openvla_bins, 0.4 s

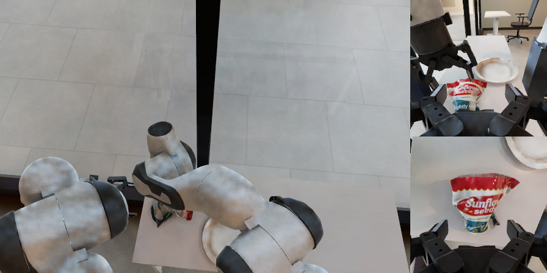R -127 191 1159, 0 65 76, 17 74 -64, 85. L -228 210 1061, 93 15 33, 2 89 -45, 85. Camera 1240, 2 -49 -87

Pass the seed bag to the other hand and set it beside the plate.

128 128 128 128 128 128 254 128 128 128 128 128 128 255
